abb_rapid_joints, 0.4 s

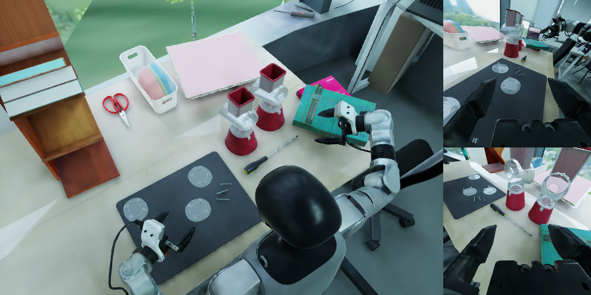R joints -9 -66 -26 36 29 2 86, 267 -341 153, 65 60 -46, 71 -70 9, 84. L joints 3 47 17 -11 -41 21 -71, 237 152 129, 39 -90 -17, -89 -42 17, 84. Camera -103 229 1017, 45 -28 -85, -52 -85 0
T_ROB_R: MoveAbsJ [-9.4,-65.9,-25.6,36.2,28.6,2.0,86.5], vmax, fine, tool0;
T_ROB_R: g_MoveTo 84.2;
T_ROB_L: MoveAbsJ [2.7,46.6,17.3,-10.9,-41.2,21.0,-71.3], vmax, fine, tool0;
T_ROB_L: g_MoveTo 84.2;

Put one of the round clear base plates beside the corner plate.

T_ROB_L: MoveAbsJ [-4.3,44.8,8.3,-19.1,-37.1,32.7,-52.5], vmax, fine, tool0;
